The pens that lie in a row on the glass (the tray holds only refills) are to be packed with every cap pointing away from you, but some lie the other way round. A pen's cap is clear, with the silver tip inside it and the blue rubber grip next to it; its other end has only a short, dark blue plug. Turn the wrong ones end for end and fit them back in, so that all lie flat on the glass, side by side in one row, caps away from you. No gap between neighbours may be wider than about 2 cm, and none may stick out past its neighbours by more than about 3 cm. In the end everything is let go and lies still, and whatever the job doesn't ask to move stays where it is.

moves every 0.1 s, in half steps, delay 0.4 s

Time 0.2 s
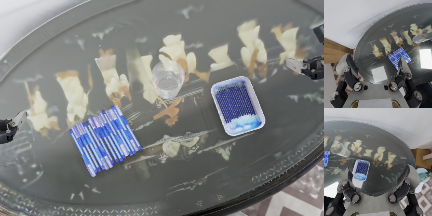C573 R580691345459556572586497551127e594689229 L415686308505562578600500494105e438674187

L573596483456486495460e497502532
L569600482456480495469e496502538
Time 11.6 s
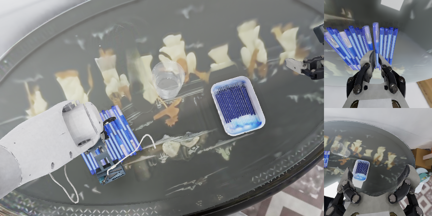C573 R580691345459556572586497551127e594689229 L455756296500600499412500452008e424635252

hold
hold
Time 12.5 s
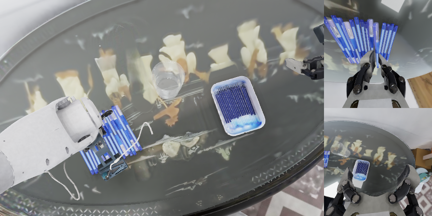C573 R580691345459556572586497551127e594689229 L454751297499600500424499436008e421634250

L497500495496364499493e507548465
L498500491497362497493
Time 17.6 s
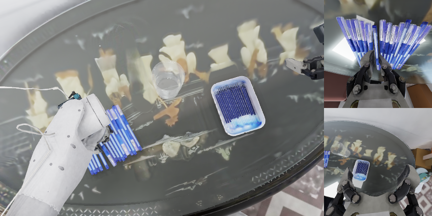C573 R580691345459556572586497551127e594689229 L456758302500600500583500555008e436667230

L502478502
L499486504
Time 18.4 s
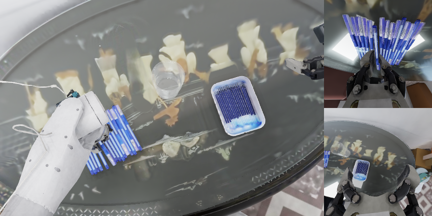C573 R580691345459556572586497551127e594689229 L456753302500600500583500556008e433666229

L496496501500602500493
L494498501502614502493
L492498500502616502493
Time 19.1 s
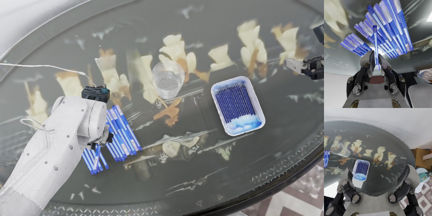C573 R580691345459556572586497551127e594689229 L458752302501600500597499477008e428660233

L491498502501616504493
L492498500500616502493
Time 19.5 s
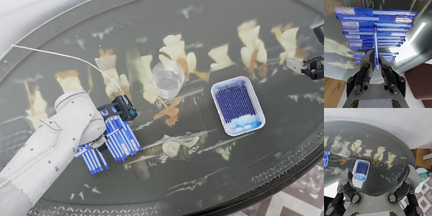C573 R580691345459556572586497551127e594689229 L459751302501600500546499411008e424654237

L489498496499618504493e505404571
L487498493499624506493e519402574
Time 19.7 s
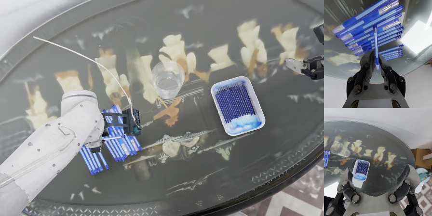C573 R580691345459556572586497551127e594689229 L459752301501600500505500400008e423651240

L479502493496598507493e525430556
L475510493496560509493
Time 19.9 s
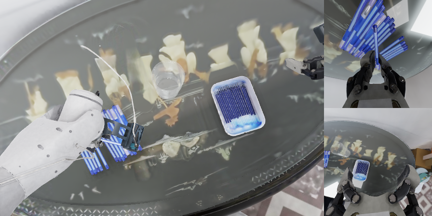C573 R580691345459556572586497551127e594689229 L460752301502600501469502405008e422646243

L487522501501524506493
L498530502502506502493
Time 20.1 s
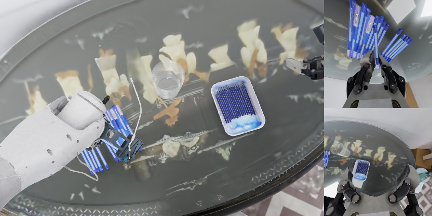C573 R580691345459556572586497551127e594689229 L460752301504600502438504422008e423639249

L500526500
L500518500
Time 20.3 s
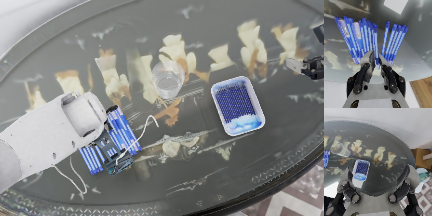C573 R580691345459556572586497551127e594689229 L458752299502600500417501444007e425633254

L502504502500500500514
L500494502500500500505
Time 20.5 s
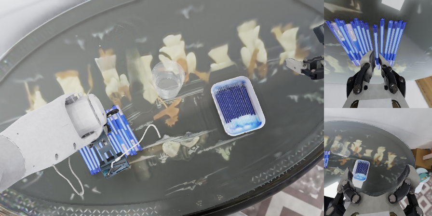C573 R580691345459556572586497551127e594689229 L457754299500600500414500450007e427633255

L500482502500502500513
L502472502502502500507
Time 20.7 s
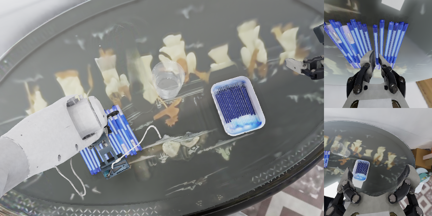C573 R580691345459556572586497551127e594689229 L457757299500600500414500450007e428635255

L502478502502500500506
L503490503e501488506
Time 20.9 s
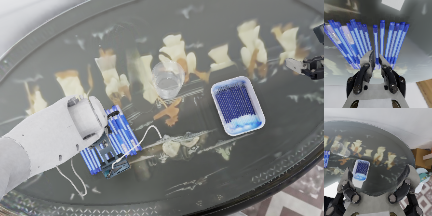C573 R580691345459556572586497551127e594689229 L457757299500600500414500450012e428635255

L503498505e507492508
L499498506
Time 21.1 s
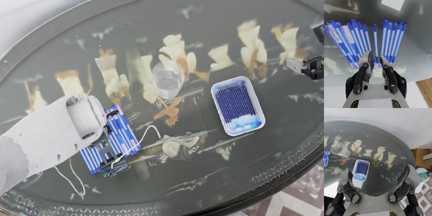C573 R580691345459556572586497551127e594689229 L457755299500600499413500450018e427634255

L499500504
L501498504
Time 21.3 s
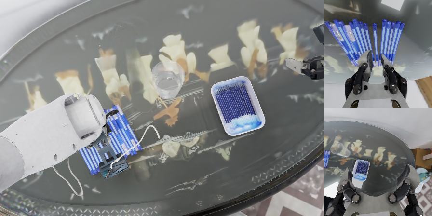C573 R580691345459556572586497551127e594689229 L457754299500600499414500449021e426632255

hold
hold
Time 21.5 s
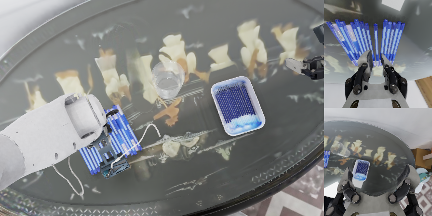C573 R580691345459556572586497551127e594689229 L457753299500600499414500450021e427631255

hold
L524500513500500500488
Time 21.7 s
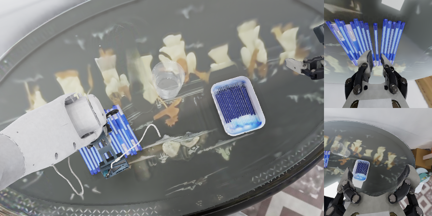C573 R580691345459556572586497551127e594689229 L457753299500600500414500450021e427631256

L548500524500500500488
L575500534500500500491
L582502538
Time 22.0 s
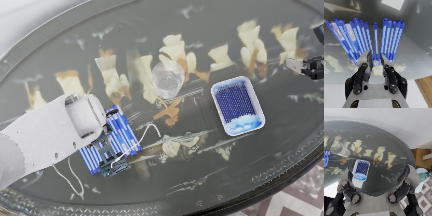C573 R580691345459556572586497551127e594689229 L457753299500600500414500450021e427631256

L567502533500498498500
L544502524
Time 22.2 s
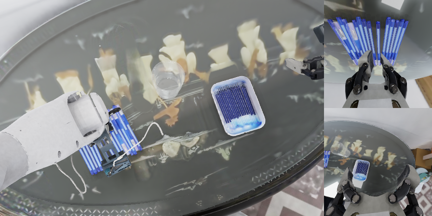C573 R580691345459556572586497551127e594689229 L460753301500600500414500450014e429632257

L516502510
L508500502
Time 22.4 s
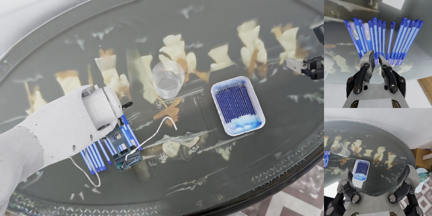C573 R580691345459556572586497551127e594689229 L467753305499600500414499450009e435633259

hold
hold
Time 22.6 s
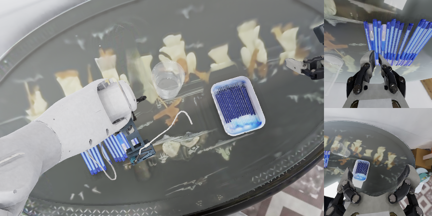C573 R580691345459556572586497551127e594689229 L473753308500600500414500449008e440635261

L498506502498502500500
L497512505498506500500
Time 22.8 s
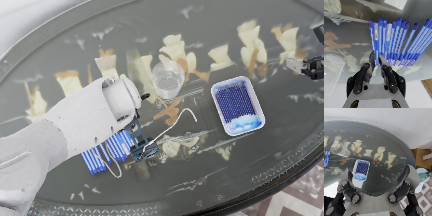C573 R580691345459556572586497551127e594689229 L475753309500600501414500449008e442636261

L497516505500506502500
L498518500
L500518498
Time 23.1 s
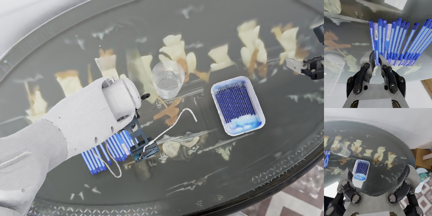C573 R580691345459556572586497551127e594689229 L475753309500600500414500449008e442636261

L500516498
L498510498
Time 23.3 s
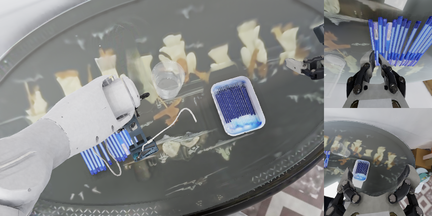C573 R580691345459556572586497551127e594689229 L475754310501600500413500451008e444636261

L499508496
L499506494500500500492
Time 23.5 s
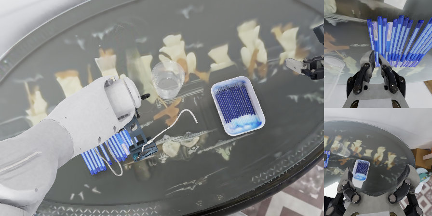C573 R580691345459556572586497551127e594689229 L475756310500600500413500451008e445637261

L499504494500500500492
L499496494500500500494
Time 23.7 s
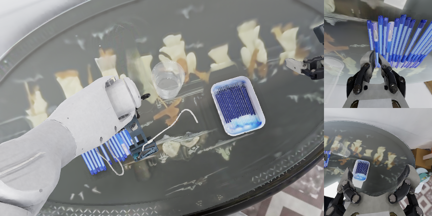C573 R580691345459556572586497551127e594689229 L475757310500600500413500451008e446638261

L499488494498500500494e496482507
L500482498498502500494e496476509
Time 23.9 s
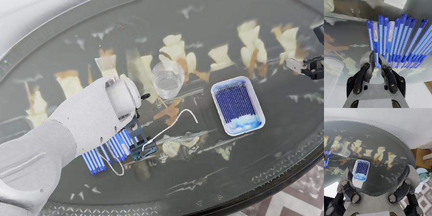C573 R580691345459556572586497551127e594689229 L475757310500600500413500451007e446638261

L497478505
L500478502
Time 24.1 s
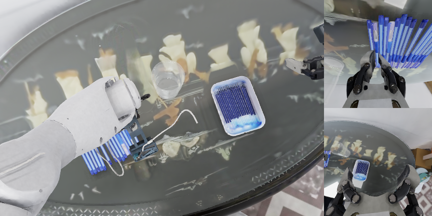C573 R580691345459556572586497551127e594689229 L475757310500600500413500451007e446638261

L498486502
L500494502
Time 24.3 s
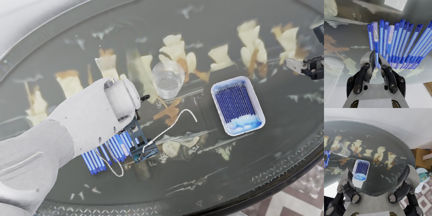C573 R580691345459556572586497551127e594689229 L475756309501600499413500451007e445637262

hold
hold
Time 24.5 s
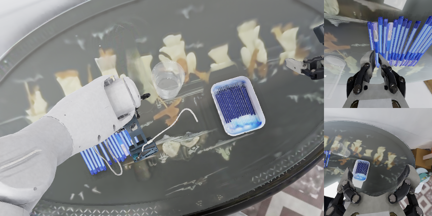C573 R580691345459556572586497551127e594689229 L475754309500600499412500452007e444635262

hold
hold
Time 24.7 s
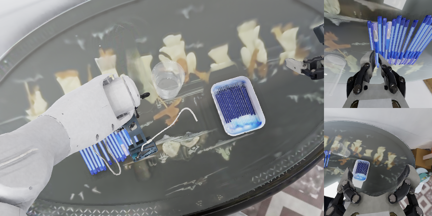C573 R580691345459556572586497551127e594689229 L475753309500600499412500452007e444634263

L500494500502482500494
L500490500502464500494
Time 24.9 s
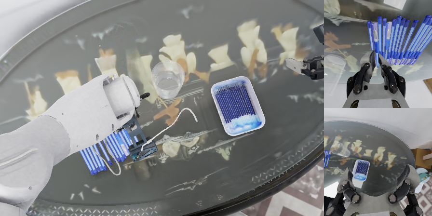C573 R580691345459556572586497551127e594689229 L475753309500600499412500452007e443634262

L505494497500428498494
L507498495498400498494
L510502492499388496494e486560462
L511502494499382496494e494550468
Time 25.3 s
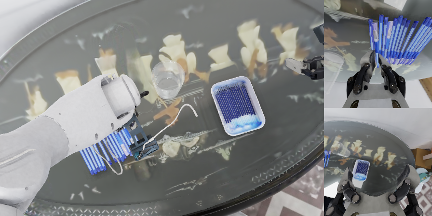C573 R580691345459556572586497551127e594689229 L474752310499600500417500444007e442634262

L501502494498372500494
L501502488496364499494e501550465
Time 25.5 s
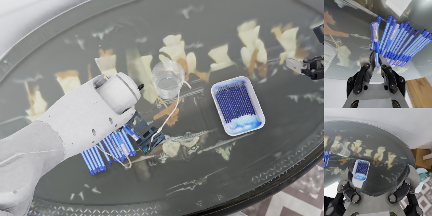C573 R580691345459556572586497551127e594689229 L474751310498600501437500423007e440638259

L499504484495362497494
L505504487497376495494
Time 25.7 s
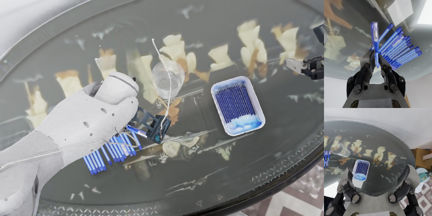C573 R580691345459556572586497551127e594689229 L476751311500600501467501406007e438643256

L505502495498384498494
L507500495498386498494
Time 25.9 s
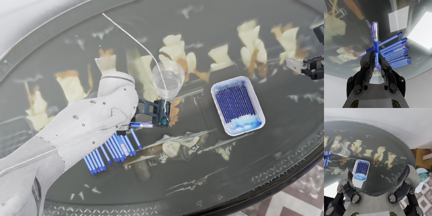C573 R580691345459556572586497551127e594689229 L476751312499600502509502400007e438647253

L507500495500386498494
L506502493500386498494
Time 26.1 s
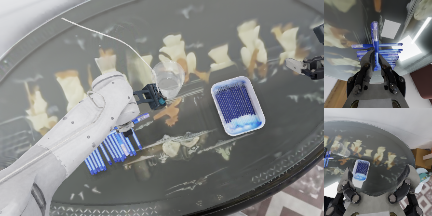C573 R580691345459556572586497551127e594689229 L475751312499600501555501417007e439652250

L509502494498394498494
L509502496498402498494
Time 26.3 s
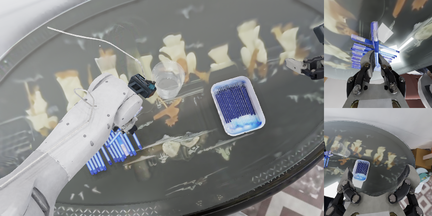C573 R580691345459556572586497551127e594689229 L475751312499600500585501447007e439654248

L507508497500432498494
L505518497500458498494e525526481
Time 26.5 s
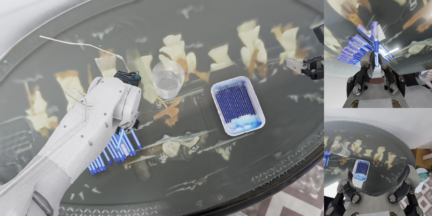C573 R580691345459556572586497551127e594689229 L474751312499600501599501486007e440657246

L503526497500482498494e529520488
L505532495498494498494
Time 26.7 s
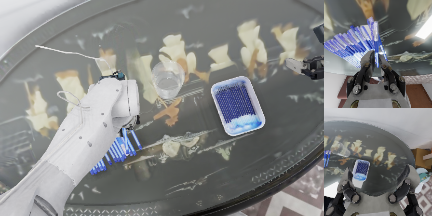C573 R580691345459556572586497551127e594689229 L474751312499600500597501524007e442660244

L501526496
L500518498
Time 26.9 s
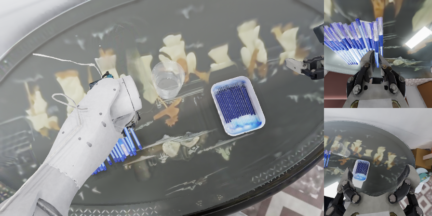C573 R580691345459556572586497551127e594689229 L474752312499600501590500544007e444662242

L500506498500500500514
L500496498500500500506
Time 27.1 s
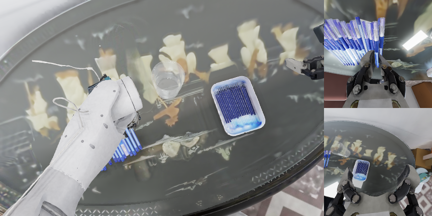C573 R580691345459556572586497551127e594689229 L474754311500600501588500548007e446663241

L500484498500500500513
L500474498500500500507
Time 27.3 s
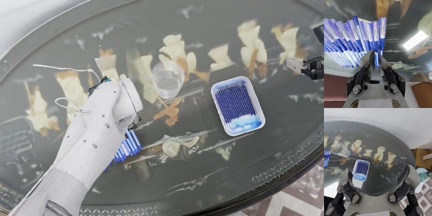C573 R580691345459556572586497551127e594689229 L474757311500600500588500548007e448664241

L500482500500500500506e497504493
L500494502e505506495
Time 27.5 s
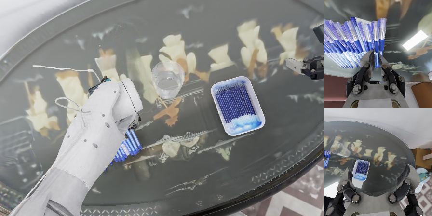C573 R580691345459556572586497551127e594689229 L474757311500600500587500548011e448664241

L505502497
L503502497
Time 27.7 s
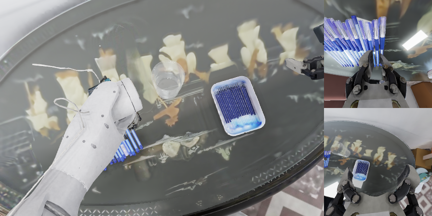C573 R580691345459556572586497551127e594689229 L474755311501600500587500549018e447664241

hold
hold
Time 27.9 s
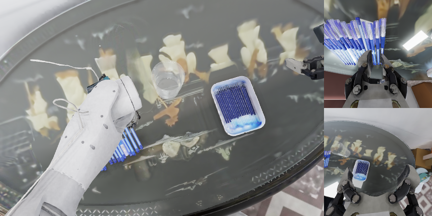C573 R580691345459556572586497551127e594689229 L474753311500600500587500549021e446664241

L482502496500498500488
L462502496500498500488
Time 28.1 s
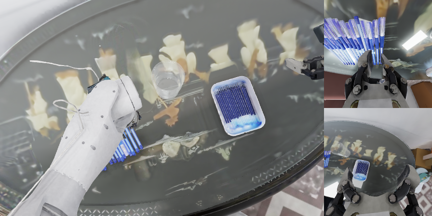C573 R580691345459556572586497551127e594689229 L474753311501600500587499549021e447664240

L454500494500498502492
L460500496
